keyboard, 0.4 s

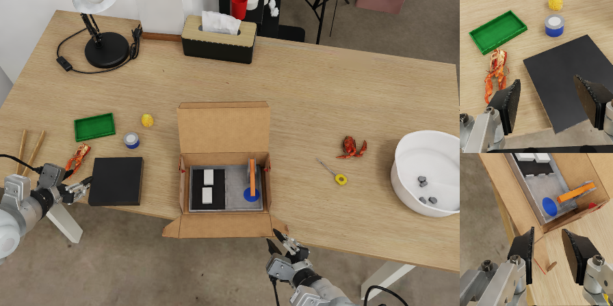R 102 950 296, -35 53 77, 45 -63 63, 29. L -375 932 447, 23 67 70, 95 2 -33, 51. Camera 1049, 0 88 48, 100 0 0

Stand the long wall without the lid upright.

R> a19 f9 s8 i5 q5 l4 L> d44 r15 s14 k2 e3 j1
